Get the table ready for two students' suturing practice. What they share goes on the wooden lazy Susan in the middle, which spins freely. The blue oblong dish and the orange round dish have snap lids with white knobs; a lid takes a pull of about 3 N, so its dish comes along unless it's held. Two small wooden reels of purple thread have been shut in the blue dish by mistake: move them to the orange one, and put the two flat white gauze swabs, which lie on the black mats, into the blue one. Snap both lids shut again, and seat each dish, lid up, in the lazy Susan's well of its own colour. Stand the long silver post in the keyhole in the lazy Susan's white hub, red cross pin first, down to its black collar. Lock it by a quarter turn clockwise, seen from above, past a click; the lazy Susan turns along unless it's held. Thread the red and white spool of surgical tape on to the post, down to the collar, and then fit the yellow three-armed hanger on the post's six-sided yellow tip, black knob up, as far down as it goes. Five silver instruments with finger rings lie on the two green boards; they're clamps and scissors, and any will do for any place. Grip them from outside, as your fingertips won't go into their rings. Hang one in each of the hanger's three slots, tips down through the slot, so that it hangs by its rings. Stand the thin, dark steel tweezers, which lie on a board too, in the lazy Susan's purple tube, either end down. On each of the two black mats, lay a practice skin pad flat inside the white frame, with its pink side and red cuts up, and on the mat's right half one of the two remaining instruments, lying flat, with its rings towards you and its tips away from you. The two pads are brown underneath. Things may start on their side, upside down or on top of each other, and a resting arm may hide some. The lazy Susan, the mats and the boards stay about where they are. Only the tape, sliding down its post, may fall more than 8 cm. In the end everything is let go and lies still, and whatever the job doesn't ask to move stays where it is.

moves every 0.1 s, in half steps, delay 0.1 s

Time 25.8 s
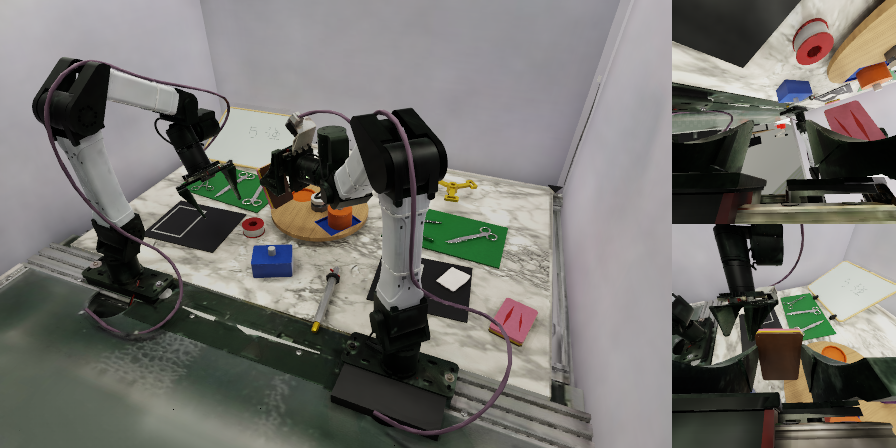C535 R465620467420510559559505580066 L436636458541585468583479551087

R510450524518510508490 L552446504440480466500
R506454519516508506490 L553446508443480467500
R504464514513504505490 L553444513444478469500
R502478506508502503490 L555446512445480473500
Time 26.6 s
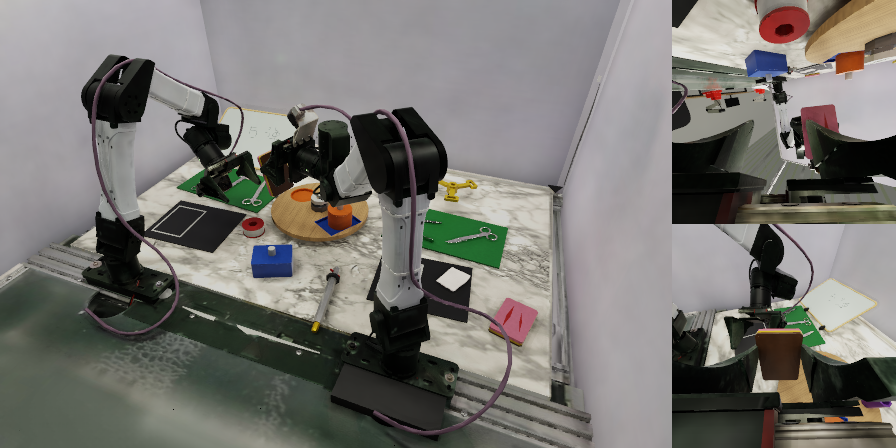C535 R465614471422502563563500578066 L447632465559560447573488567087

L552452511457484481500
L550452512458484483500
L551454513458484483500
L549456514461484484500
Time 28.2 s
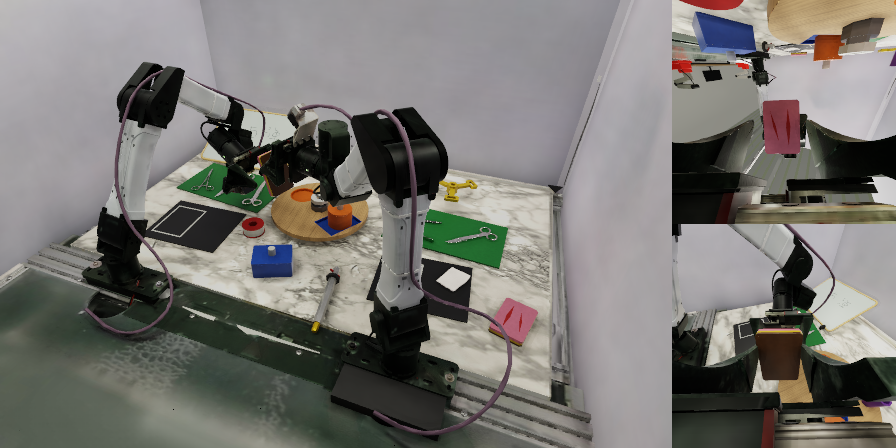C535 R466614471422502563563501578066 L462629473568543440568496573087

L512474497481492491500
L512474497482492492500
L512474497482492492500
L510476498484492492500
L510478498486494493500
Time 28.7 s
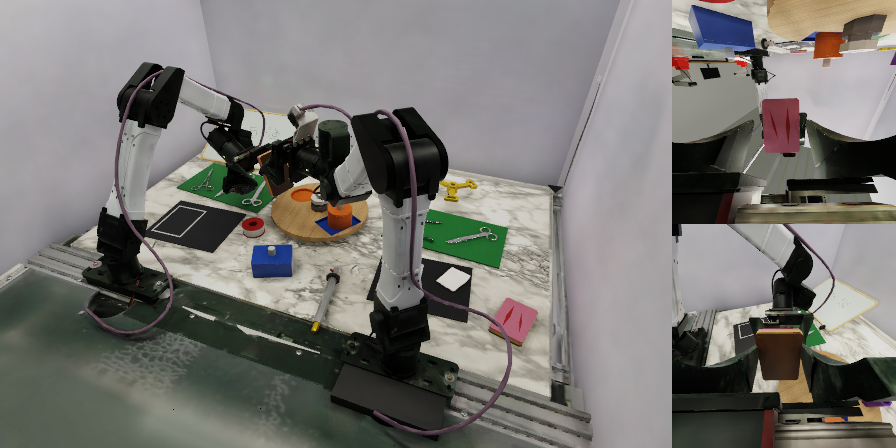C535 R466614471422502563563501578066 L462628473569540440567497574087

L508484499489494494500
L506490500494496496500
L503496501
hold
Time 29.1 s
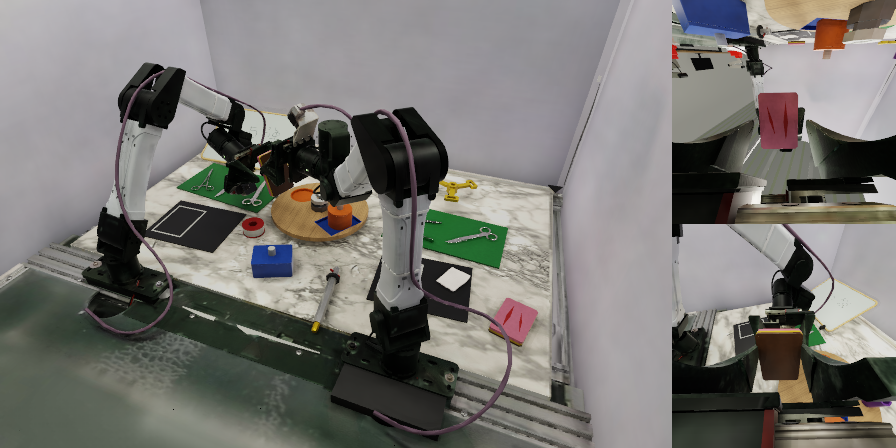C535 R466614471422502563563501578066 L463625473571535439565499576087

hold
L497504499
L497504499
L497504499
L497504499
L497504499
L497504499
L497504499
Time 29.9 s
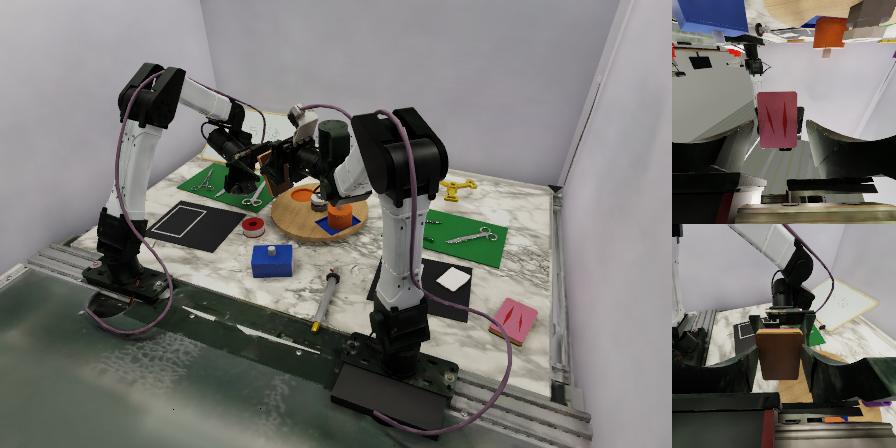C535 R466614471422502563563501578066 L464625473572534440564499576087

L502506499
L504508500
L511508495502498499500
L518510490
L521510483
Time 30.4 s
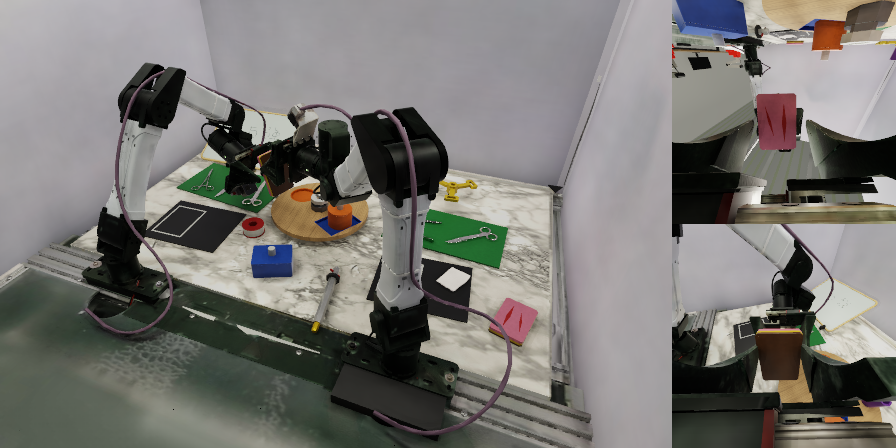C535 R466614471422502563563501578066 L464626473572535440564500577087

L521500483
L518492486504500494500
L517484489506498493500
L515480489505500491500
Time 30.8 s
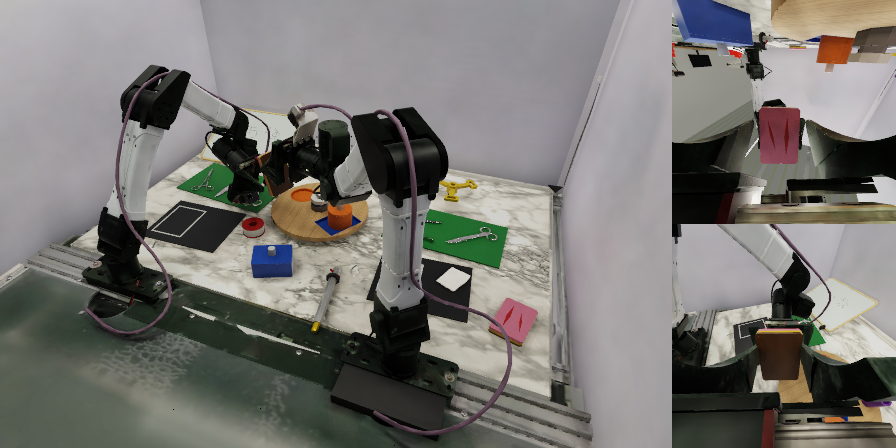C535 R466614471422502563563501578066 L466630470570535439565503576087

L513478490505500491500
L512478493505500491500
L508478494505498491500
L506480498504498494500
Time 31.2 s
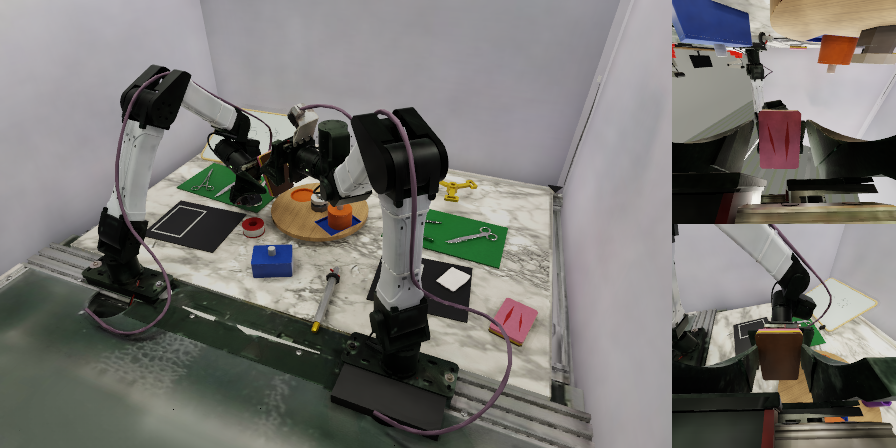C535 R466614471422502563563501578066 L467631468570535438565503576087

L504480500504498494500
L505478502506500493500
L504478500506500493500
L504478500506500493500
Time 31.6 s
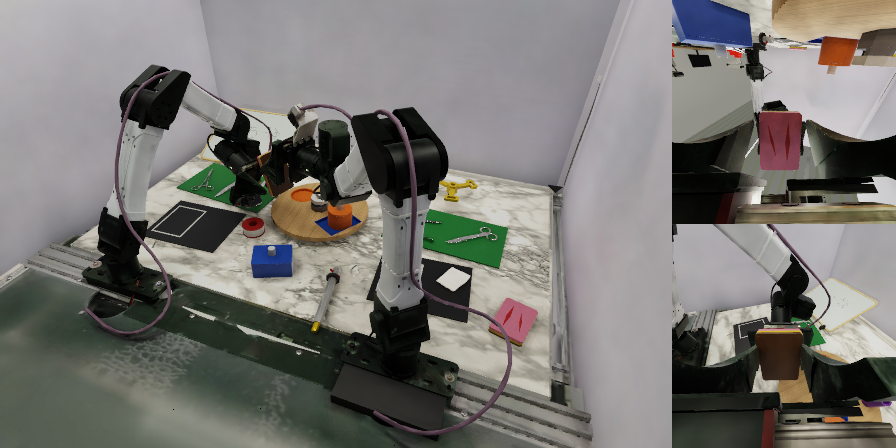C535 R466614471422502563563501578066 L467631468570535438565503576087

L505478502506500493500
L504478500506500493500
L504478500506500493500
L504480500504500494500
L503488503
L502496504
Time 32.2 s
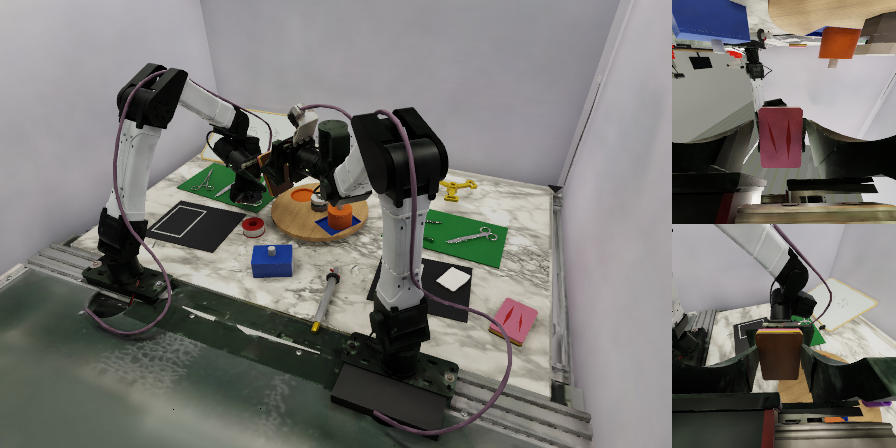C535 R466614471422502563563501578066 L468629468571535439565501576087

L502500504
hold
hold
hold
hold
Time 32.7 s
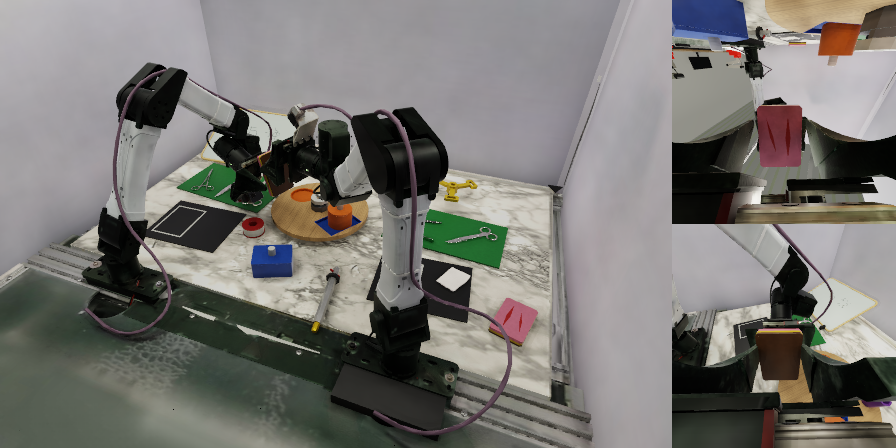C535 R466614471422502563563501578066 L468628468572535439565500576087

hold
L500504500
hold
L500504500
L500504500
L500504500499500503460
L500504500499500503460
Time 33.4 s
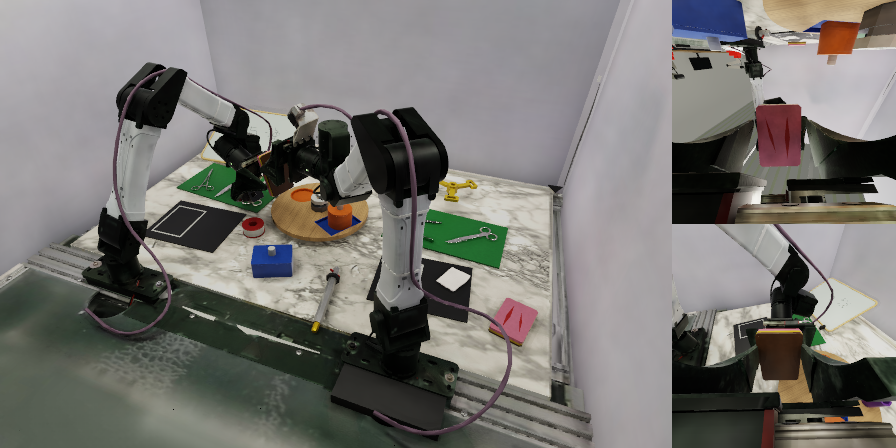C535 R466614471422502563563501578066 L468628468572535440565499576082

L500504500498500501460
L500504500498500501460
L500504500498500501460
L500504500498500501460
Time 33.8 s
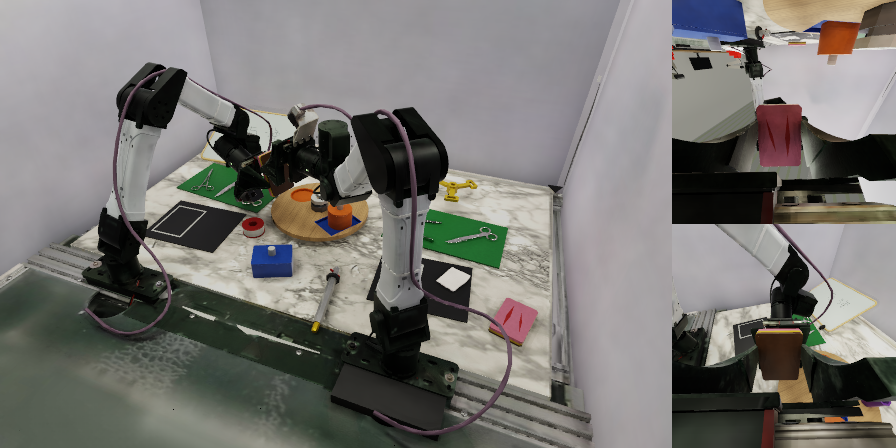C535 R466614471423502563563501578066 L468628468572535439565499576066

hold
hold
hold
hold
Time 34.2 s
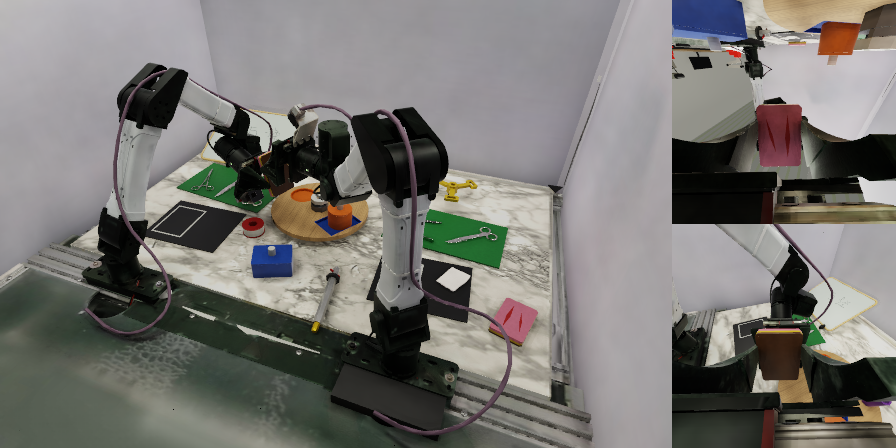C535 R466614471423503563563501577066 L468628468572534439565500576066

hold
R500498500503500501520
R500498500503500501520
R500498500503500501519
R502506499
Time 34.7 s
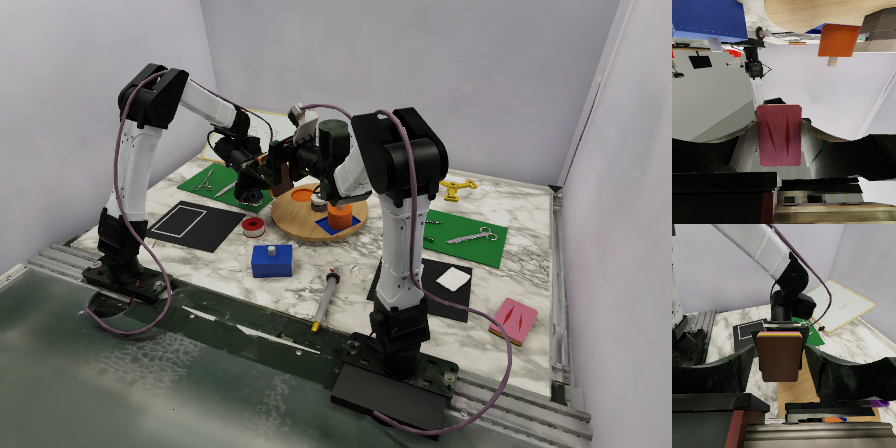C535 R466613471423501563563500577084 L468629468571534439565501576066

R501514497 L498494501
R501516497495500498500 L498494501
R499516498495500498500 L498494501
R509510490495498498500 L498494501
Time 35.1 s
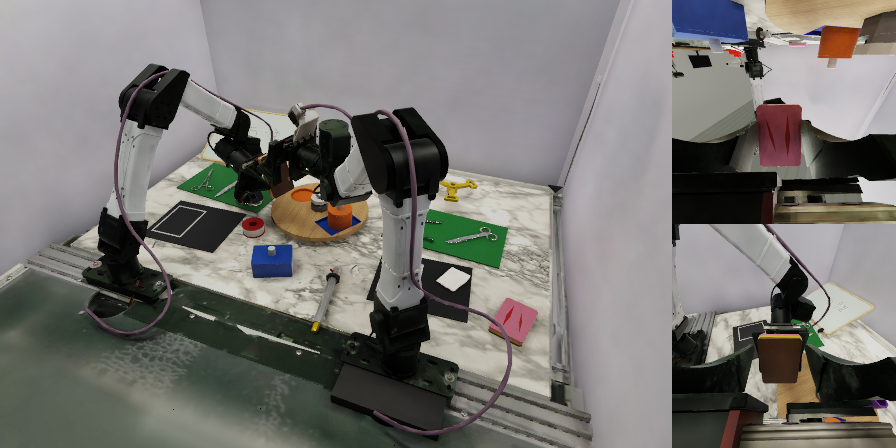C535 R466612471423500563563499577085 L468629468571534439565501576066

R516506480497496499500 L498494501
R526506474 L498494501
R532502474 L498496501
R534500482 L498496501
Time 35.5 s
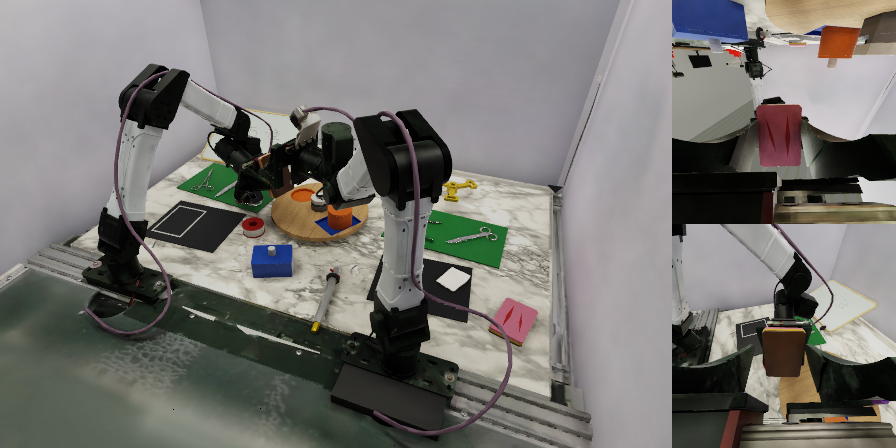C535 R467613468422501562562500578085 L468629468571534439565501576066

R526500485500500500500 L500496500
R517502489 L500496500
R516502491498502501500 L500496500
R518502492 L500496500
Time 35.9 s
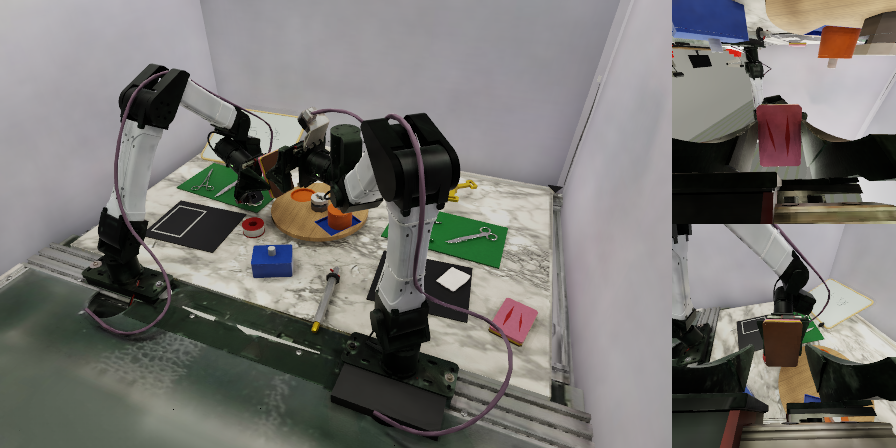C535 R471613465422501562562500578085 L468629468571534439565501576066

R521500493 L500496500
R518498497 L500496500
R510500502 L500496500
R504502505497502499500
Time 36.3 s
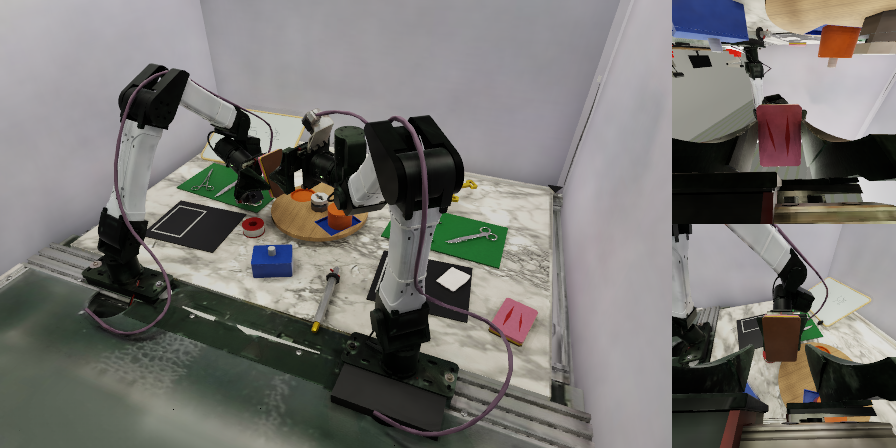C535 R473613464422501563563500578085 L468629468571534439565501576066

R502504506
R502504506
R502504504
R502504504
R502504504
R502504504
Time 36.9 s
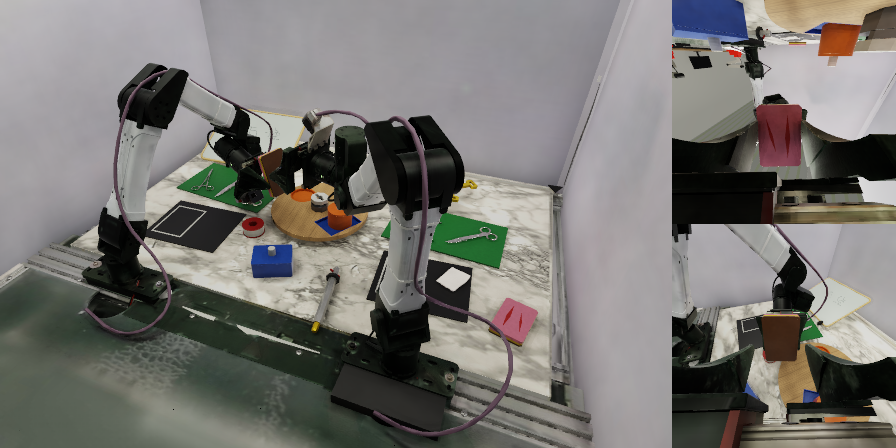C535 R473613464422501563563500578085 L468628468571534439565500576066

R502504504
R502500504
R502498504
R500496504
